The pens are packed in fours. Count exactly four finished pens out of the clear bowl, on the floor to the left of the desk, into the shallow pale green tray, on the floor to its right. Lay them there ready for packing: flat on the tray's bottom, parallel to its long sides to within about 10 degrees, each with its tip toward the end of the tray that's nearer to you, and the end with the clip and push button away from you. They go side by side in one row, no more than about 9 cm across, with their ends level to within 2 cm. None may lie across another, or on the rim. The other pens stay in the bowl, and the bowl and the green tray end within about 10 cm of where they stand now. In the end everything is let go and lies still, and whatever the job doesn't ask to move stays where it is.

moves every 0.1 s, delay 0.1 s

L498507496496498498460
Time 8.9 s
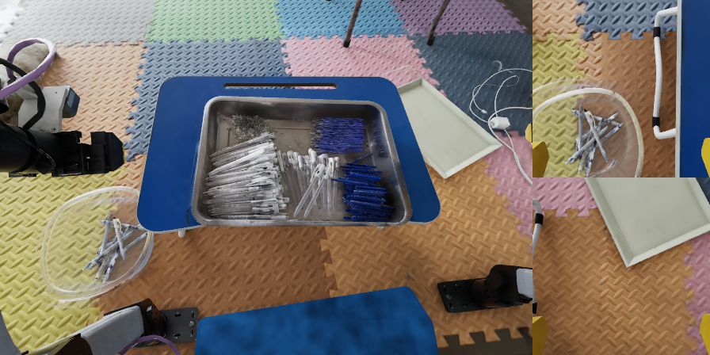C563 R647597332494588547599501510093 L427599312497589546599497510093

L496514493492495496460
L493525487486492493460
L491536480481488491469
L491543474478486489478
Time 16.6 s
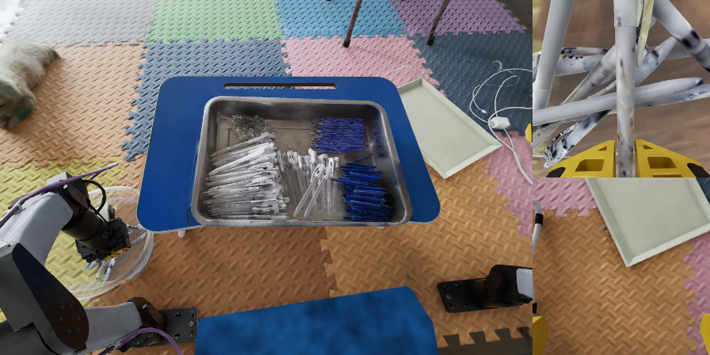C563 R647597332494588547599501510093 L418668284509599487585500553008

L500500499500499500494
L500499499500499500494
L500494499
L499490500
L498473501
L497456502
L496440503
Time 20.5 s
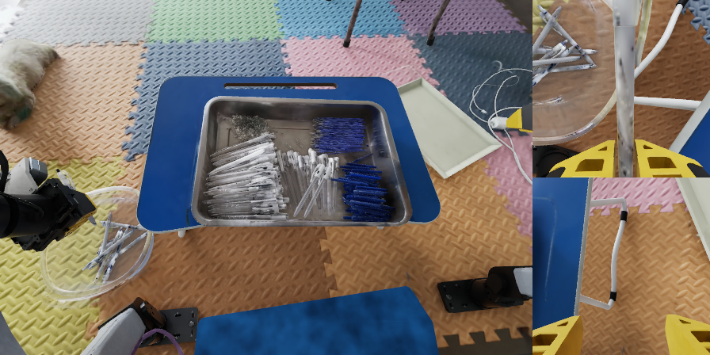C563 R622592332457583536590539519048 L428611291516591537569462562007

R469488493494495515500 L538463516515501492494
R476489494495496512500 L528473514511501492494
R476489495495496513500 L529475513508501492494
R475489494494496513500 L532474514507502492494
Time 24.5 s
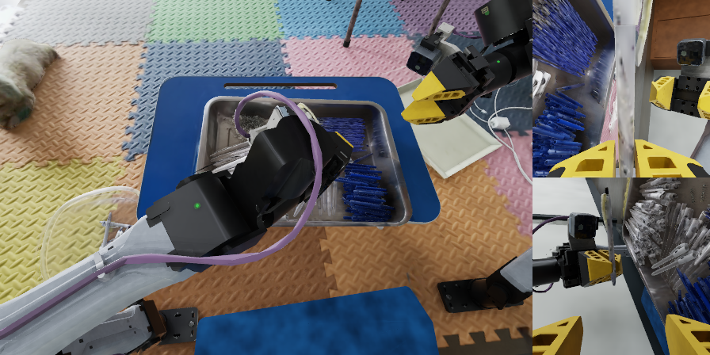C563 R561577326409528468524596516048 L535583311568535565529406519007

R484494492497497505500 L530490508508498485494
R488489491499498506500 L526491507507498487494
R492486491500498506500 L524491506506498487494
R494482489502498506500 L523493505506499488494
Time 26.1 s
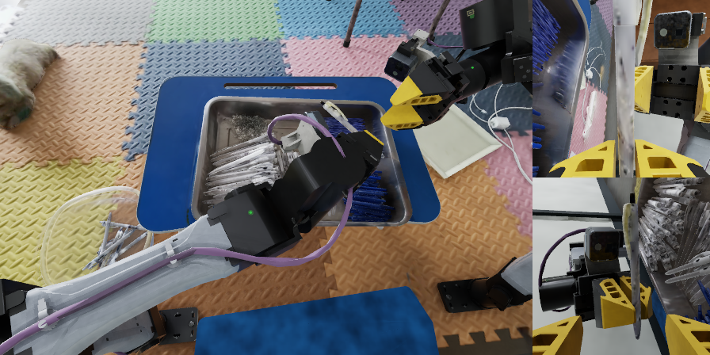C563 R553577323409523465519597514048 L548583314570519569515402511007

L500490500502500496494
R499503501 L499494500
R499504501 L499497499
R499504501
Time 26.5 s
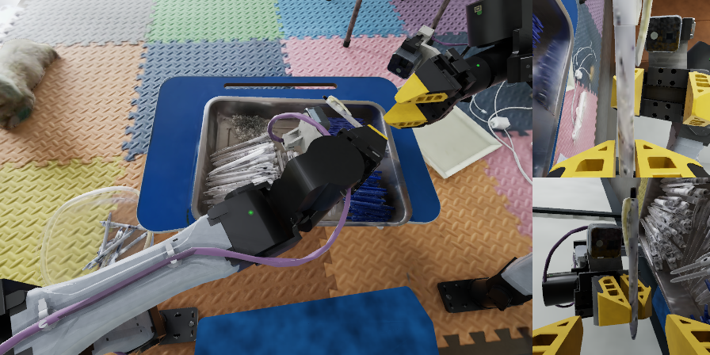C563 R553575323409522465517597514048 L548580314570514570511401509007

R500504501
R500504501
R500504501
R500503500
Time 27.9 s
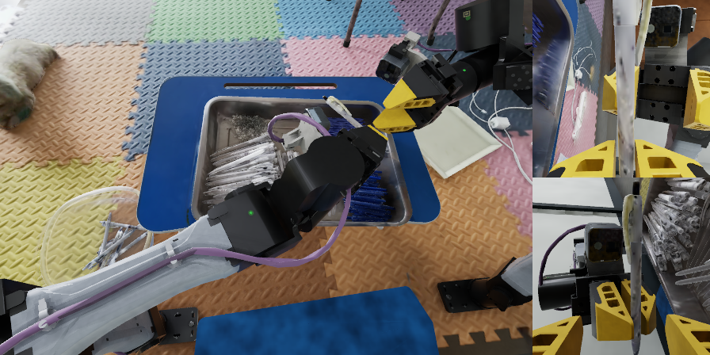C563 R548576321410520462516598513048 L548580314570514570511401509007

R482510508502504499500
R488508510502504499500 L499498500
R493505511502504499500 L499498500
R495505510502504499500 L499498500
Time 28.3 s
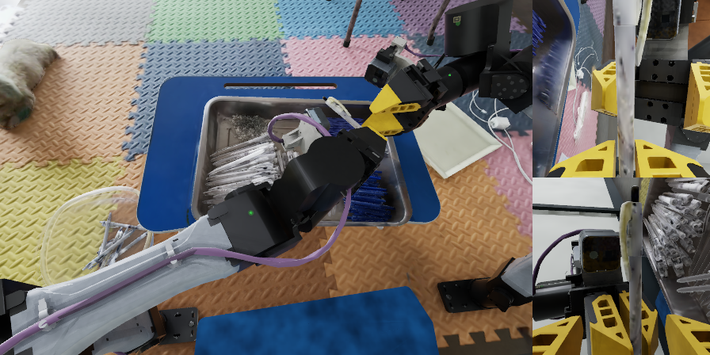C563 R544578320410520462516598513048 L548581314570515570511401510007

R495506510502503499500 L499498500
R496506509502503499500 L499498500
R496506508501502499500 L500497500
R493507505 L499498500
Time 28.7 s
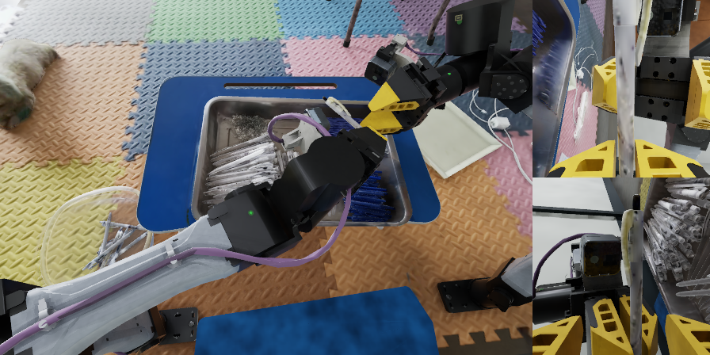C563 R544578321409521464517598514048 L548581314570515570511401510007

R491507503 L500498500
R489507501 L500498500
R491507500
R491508500
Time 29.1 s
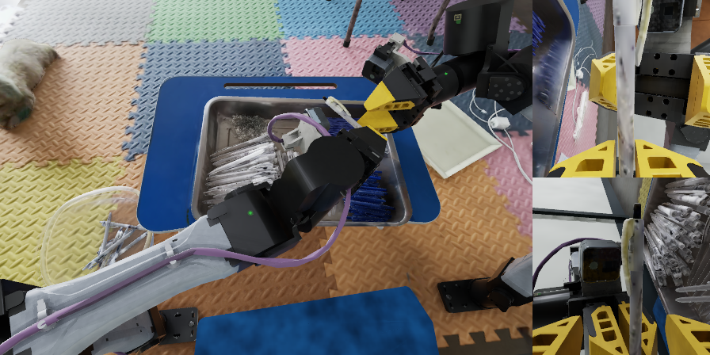C563 R542578321409521465516597515048 L548581314570515570511401509007

R491509500
R491509500
R491508500
R494507501
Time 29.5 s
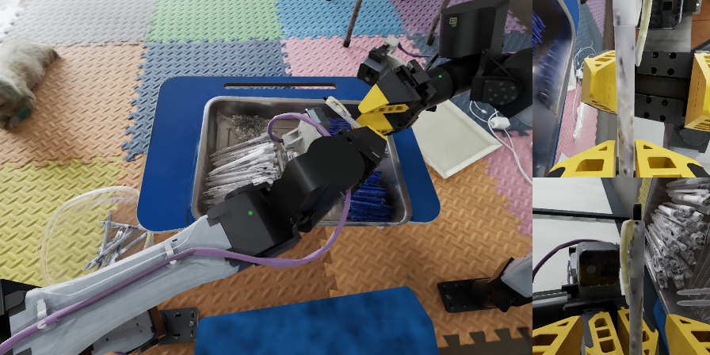C563 R540578320409521465517597515048 L548581314570515570511401509007

R496507502
R497507503
R497507502
R497507502
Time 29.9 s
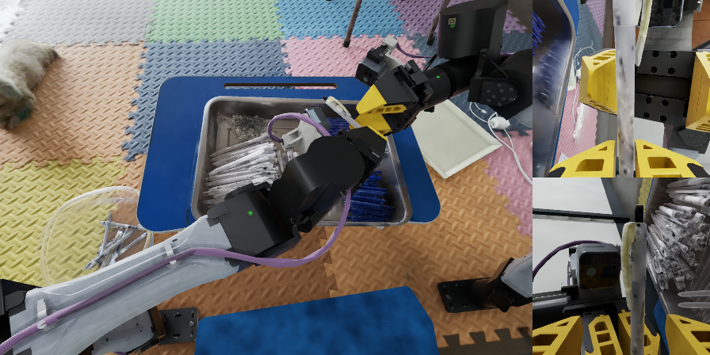C563 R539579320409521465517597515048 L548581314570515570511401509007

R498506502
R499504501
hold
hold
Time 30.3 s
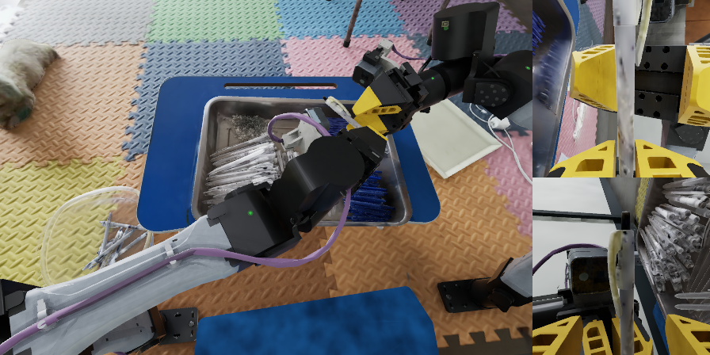C563 R539580321409521465518597514048 L548581314570515570511401509007

R500500499500500500460
R500500499500500500460
R500500499500500500471
R500499499500500500490
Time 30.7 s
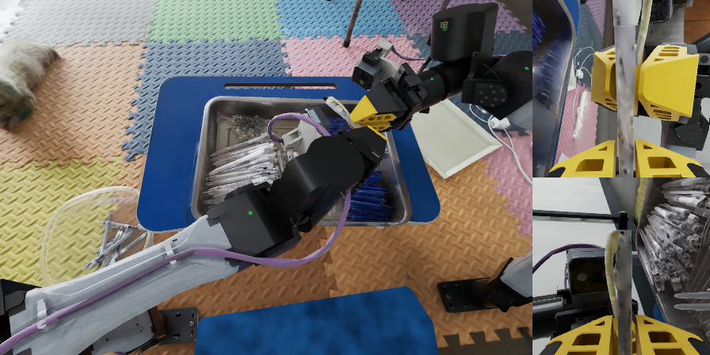C563 R539581321409522465518597514009 L548581314570515570511401509007

R500499499500500500491
R500499499500500500491
R500499499500500500491
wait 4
L500499500500500500517
L500499500500500500517
L499499499500500500513
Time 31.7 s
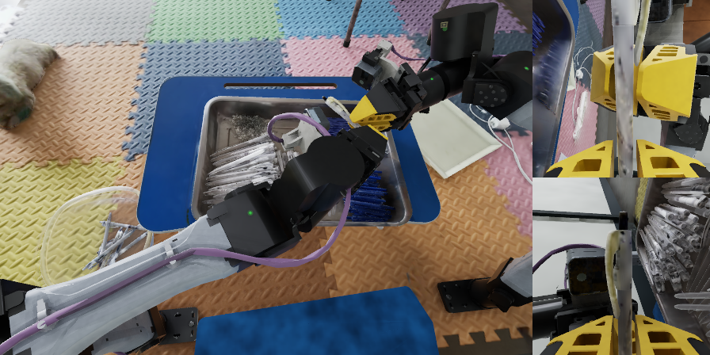C563 R538581321409522464518597514009 L548580314570514570511401509016

L498503498
R502499502 L488503488
R502499502 L477501478
R509497504 L464503476499502505500
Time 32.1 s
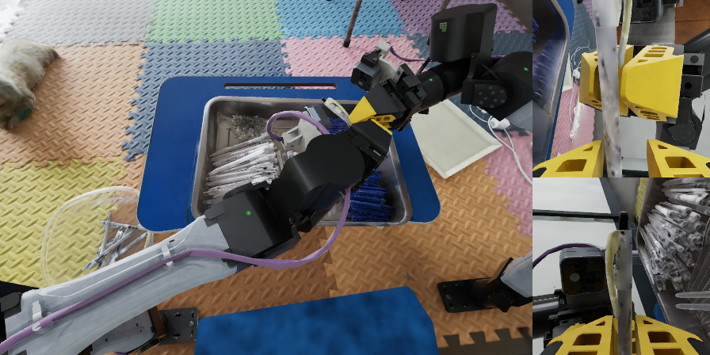C563 R538581320409522464518597513009 L547578312571513570510401509023

R515496506 L455504479499503509500
R520495506 L454513485498504514500
R519493505 L469529492497504517500
R524490505504501500492 L472541495495506523500
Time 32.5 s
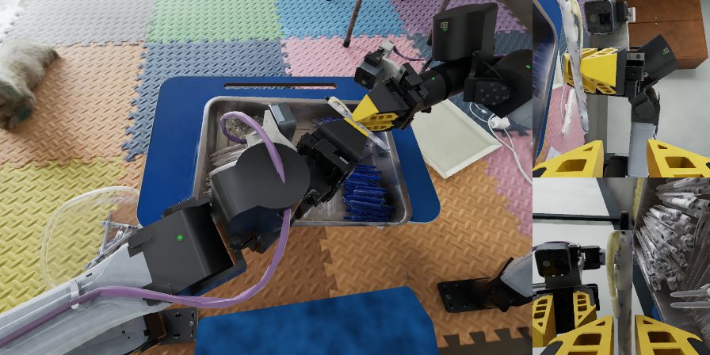C563 R541582323409523466520597512009 L533568305571508570506400505023

R528487504507502499492 L472548495493507527500
R533486506510504498492 L464546495493508529500
R534487506512505497492 L458537491493509528500
R533489505513506495492 L456529488493509527500
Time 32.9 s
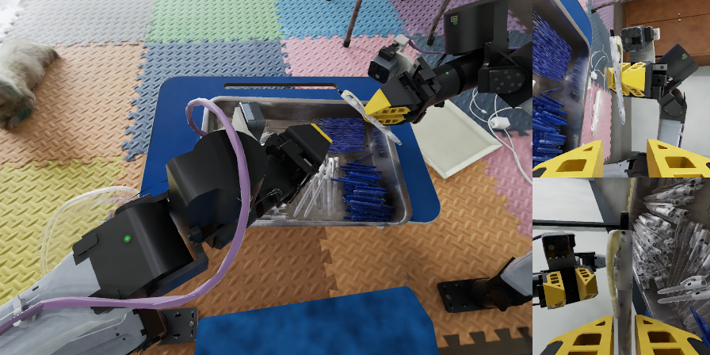C563 R547582327408527471523596515009 L522574305570523568524403508023

R530488502514506494492 L459525487494509526500
R531487501515506494492 L459528486493509527500
R532487500515506493492 L458531487492508528500
R531489500514506493492 L460531487491508527500
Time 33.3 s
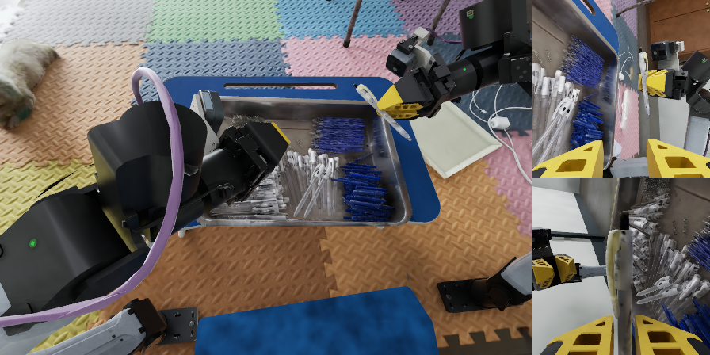C563 R554583331409536480531592522009 L507574304566537566541409509023

R531490502515505492492 L459531486491507526500
R532492502515505491492 L458531485490507526500
R532492503514505491492 L459530485490507525500
R533495503513504490492 L458530485490507525500
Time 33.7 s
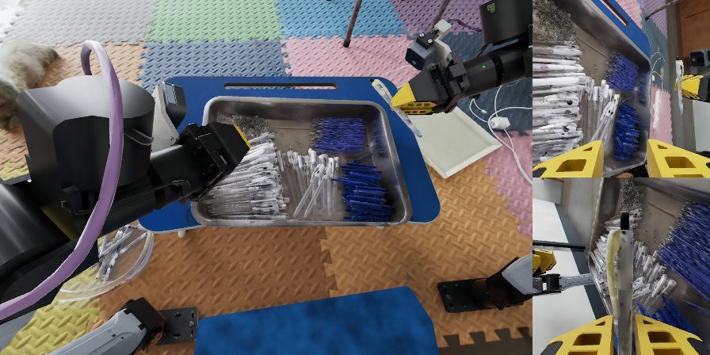C563 R561584334411545490541586530009 L493575303557551564558420512023

R534495503513503489492 L459532485489508525500
R534495503513503488492 L459534486488508525500
R533500504511502488492 L460535486488509524500
R533505505509501487492 L460536485489510523500
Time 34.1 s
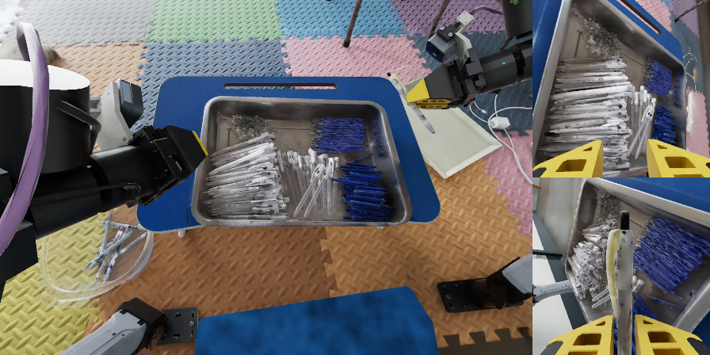C563 R569584338416554500550578537009 L478577301545562564573433514023

R533508507508501487492 L460536484489511522500
R526508505506500489492 L473530485490511517500
R526514507504500488492 L475529484491512515500
R528518510503500487492 L473530485492512514500
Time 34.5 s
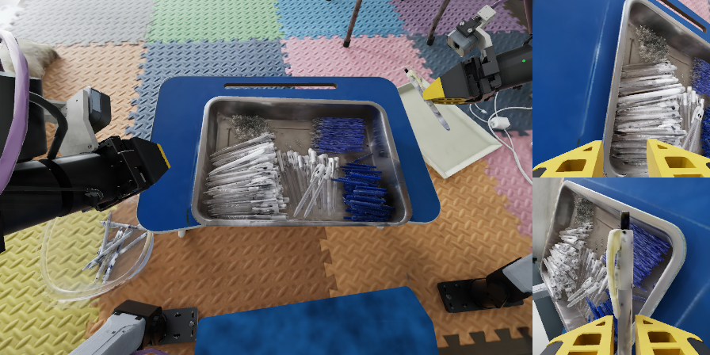C563 R578585340422562507559569542009 L465582299533572561584449515023

R532519513504500486492 L464533486493510515500
R527515510503500489492 L475531485492511512500
R527516508503499489492 L479535484491513511500
R528517509503498488492 L478537486491514511500
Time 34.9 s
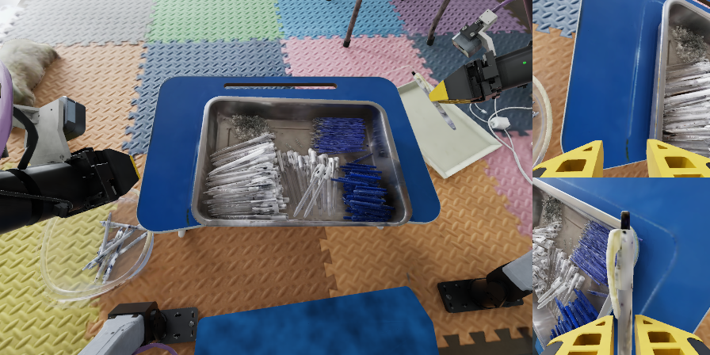C563 R585590345429570511567560544009 L452586298523576561591462513023

R532520512502498487492 L471542486490512511500
R526518510501499489492 L481535487491512508500
R526519509501499490492 L483536487490514507500
R527519507501498490492 L483538487489514506500
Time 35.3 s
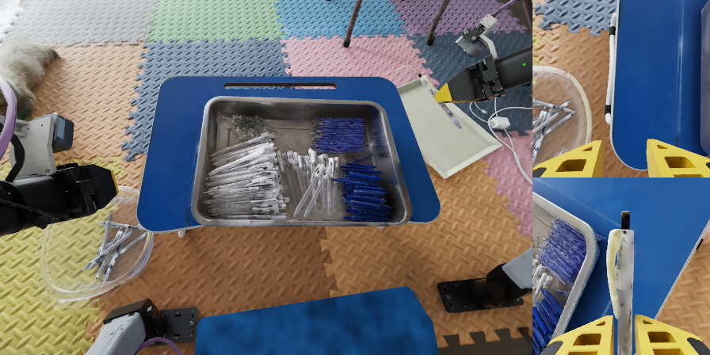C563 R593595349437576515573552545009 L442593296514581557596475511023

R531524509500498489492 L476544486488513506500
R526522507499499490492 L485538488488512503500
R526527508498498490492 L487539489486514502500
R528530509498498490492 L486541490483515501500
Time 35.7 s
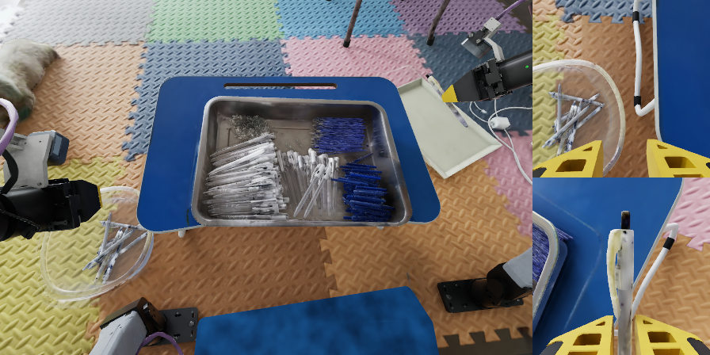C563 R600599353443580518577544547009 L432600294508585552599487506023

R531532512498498490492 L480548489480513501500
R535533516499499490492 L480550487477514501500
R535533519500498490492 L482550485475514501500
R531530518501498491492 L486544485477513501500
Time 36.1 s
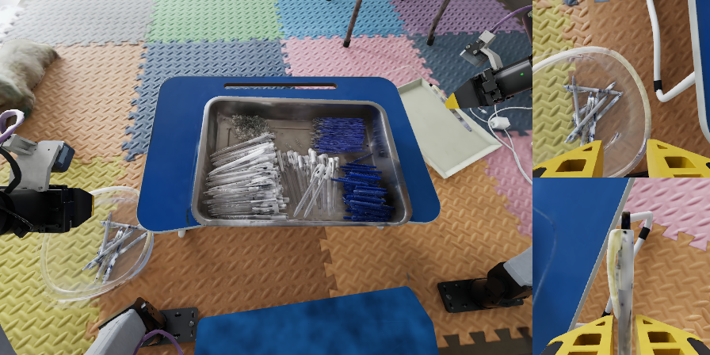C563 R609607356451585517581537546009 L425609293507591541600494497023

R531531518501497491492 L488542483477513501500
R532531518501497492492 L488542482477513500500
R530529518501497492492 L490540483477512500500
R532531519501497493492 L491539483477513500500
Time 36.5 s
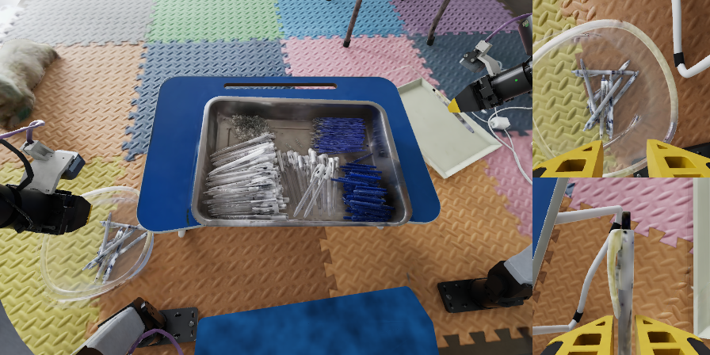C563 R618615361458589518583531546009 L419618292505596526599499486023

R533532519501497493492 L491538483478514501500
R531530516500497494492 L493536483479513501500
R532531517500497494492 L495536483479514501500
R532532517500497493492 L496535484478516501500
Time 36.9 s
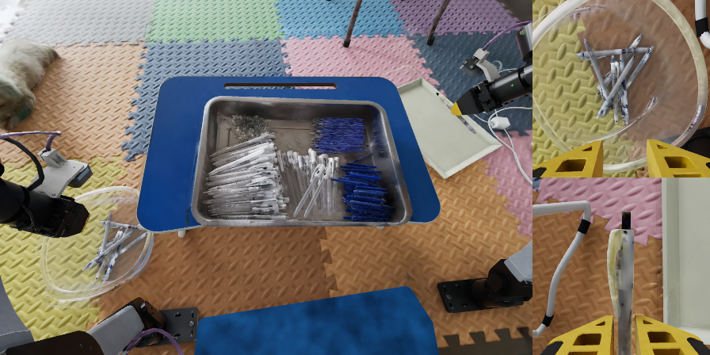C563 R627623367463591519585525547009 L414624290501599512597502476023

R530530516500497494492 L497533484479515501500
R532532516500497494492 L496534484479515501500
R534532517501497493492 L496534482479516502500
R532530515500497493492 L498532482479515502500
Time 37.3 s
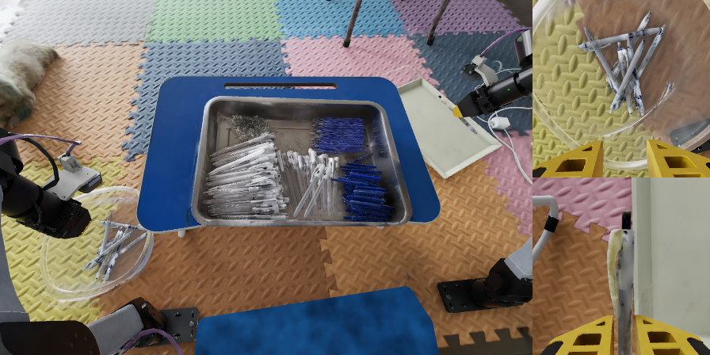C563 R636630372468592520586520548009 L411630290495600502593505464023

R533532515501497493492 L498532482479516502500
R533533516501498492492 L497531482478516503500
R531530515501498492492 L497530481479515502500
R532532516501499491492 L496531481479516503500
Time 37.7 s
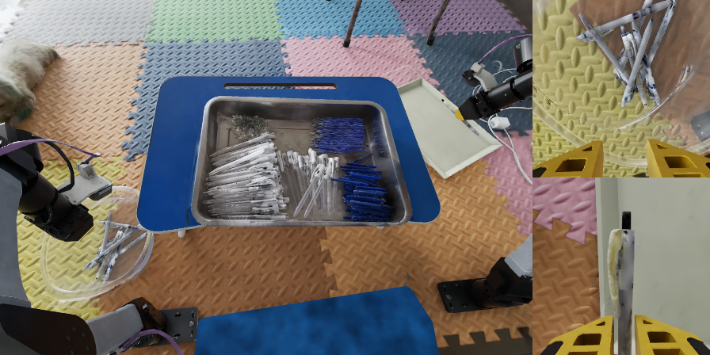C563 R645638377474594522586513549009 L409636289487599492586508450023

R531534515501499491492 L496531480479516503500
R530533514501499492492 L497530480479515503500
R523526509500499494492 L500525481482511501500
R517525506499499496492 L500527480483508499500
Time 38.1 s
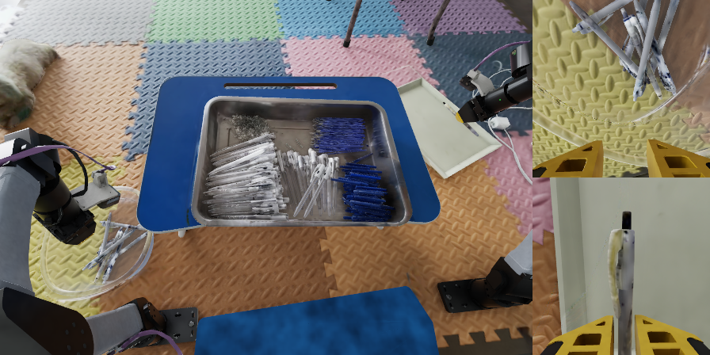C563 R653646382481595525587505548009 L406641289478596486579509439023

R511525502499499497492 L500529478485507498500
R508527501498499498492 L501531477485506498500
R508526500 L501530477485505497500
R508521501 L502526479486505497500
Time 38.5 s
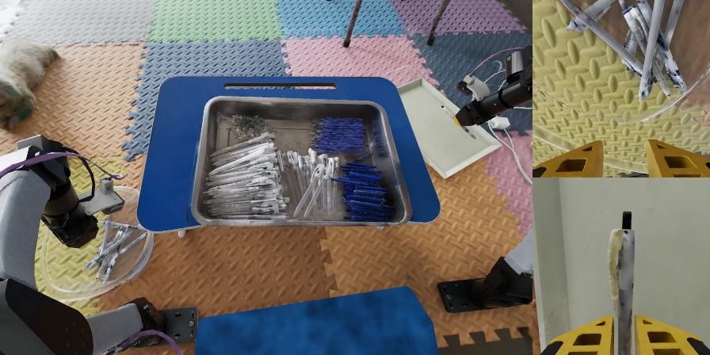C563 R655651383483595525587503549008 L405646288474595483575509434023

R507520500 L502524479486504497500
R507520499 L503524477486503496500
R507520498498499499492 L503524476486503496500
R507520498 L504524475486502496500
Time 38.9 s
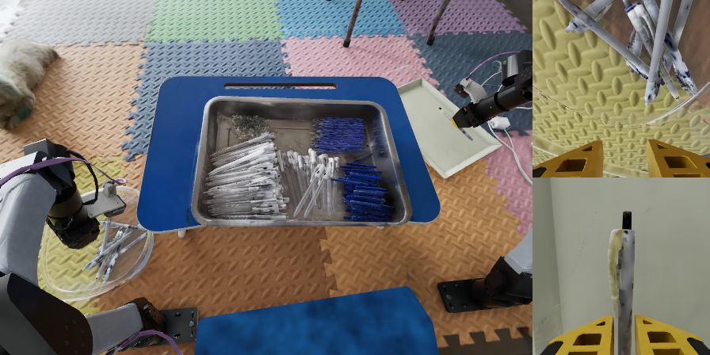C563 R655654384483595526587502549008 L403649288471594483572510432023

R507518498 L504522476486502495500
R507514498 L505519477487502495500
R506512498 L506517477487501495500
R506512496497500499492 L508517476487501495500
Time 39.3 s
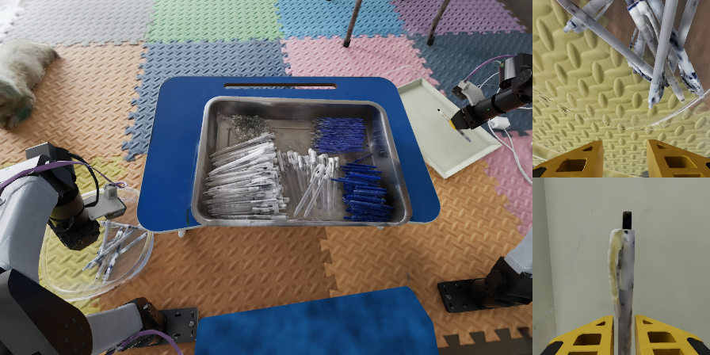C563 R656656384484595527587501549008 L402650288470594483571511431023

R505512496496500499492 L508516475486500494500
R505512496496500499492 L509516475486500494500
R504510496497499500492 L508512479488500495500
R503505496 L507507483491501496500
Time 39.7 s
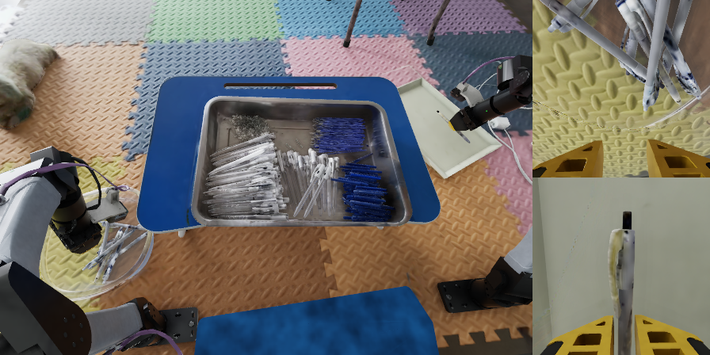C563 R657658384485595526587501549008 L403654286471593479571506430023

R502501497 L505502487494500497500
R500500498 L503500492496500498500
R498500498 L502500495
R498500498 L502500498
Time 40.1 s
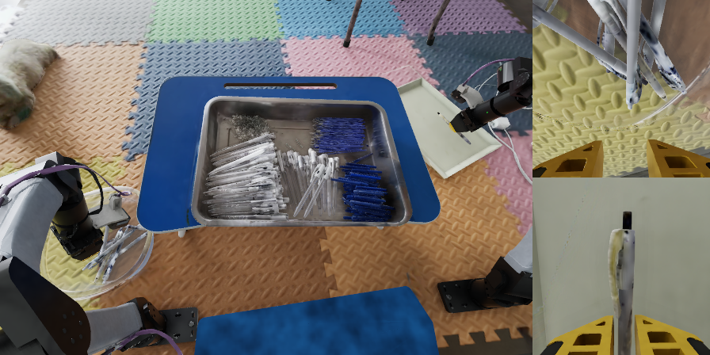C563 R658659384485596525587501549008 L404655282474593473571500430023

R498500498
R498500498
R498500498
R498499499
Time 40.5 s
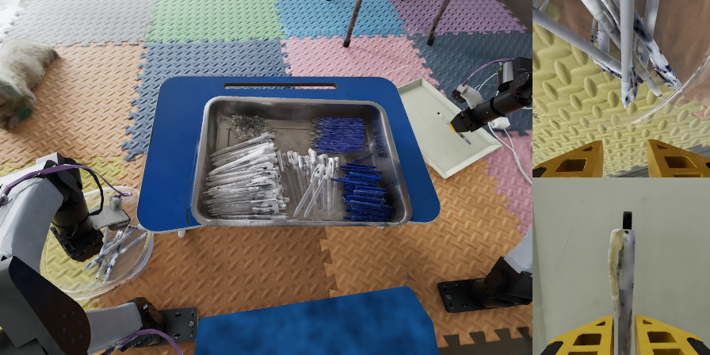C563 R658659384485596525587501550008 L404654282474593472571499430023

hold
R499499500
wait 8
R499509500500499500492 L497513496
R499518500500498499492 L495524492
R499517500 L495523494
R500518504502498499492 L490521500503502502500
R502517509504498498492 L487519505505503503500
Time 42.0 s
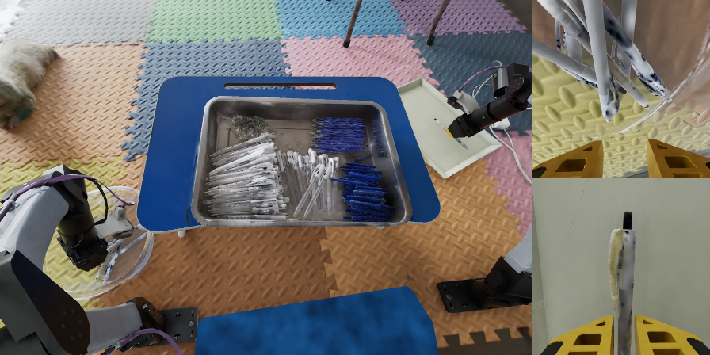C563 R657663381484596521586503550008 L405661277477592469572494431023

R502518509504498498492 L487520504505503503500
R502517509504498498492 L488517504504502503500
R502513509503499498492 L489510507504502503500
R503509509503499499492 L490504508504502503500
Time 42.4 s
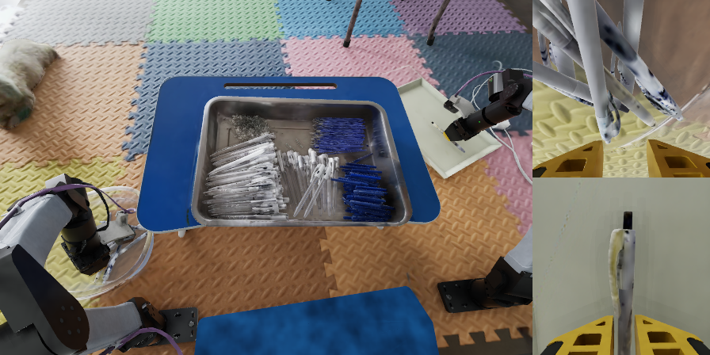C563 R657667381484596522586503551008 L404666276477592470571495430023

R503506509503499499492 L491502507504502503500
R503504508503499499492 L493501505503501502500
R501504508503499499492 L493500505503501502500
R501504508503500499492 L494500505503501502500
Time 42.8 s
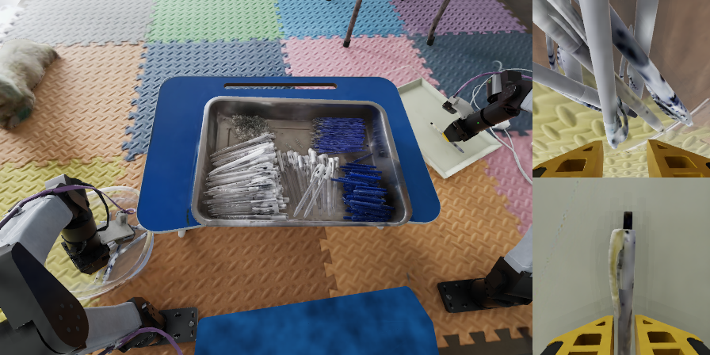C563 R657668381484596522585502552008 L403667277476593471571496430023

R501508507 L494503503502501502500
R502510504 L495506501
R501511502 L495508499
R501509500 L496506499
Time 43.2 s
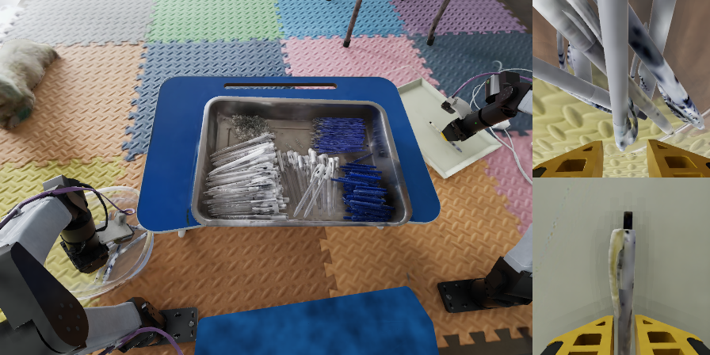C563 R658670383485596524585501552008 L402668277474593473570499429023

R500508501 L497507500
R501508500 L497507500
R501508500 L498507499
R501508500 L497506499
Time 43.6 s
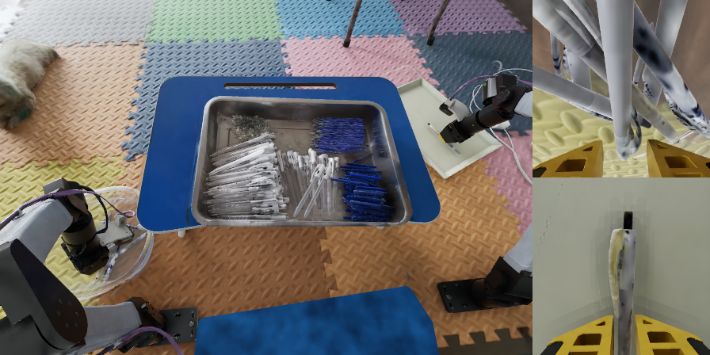C563 R658672383485596524585500552008 L401670277474593473570499429023

R500506500 L498504500
R500503500 L498503500
R500502499
hold
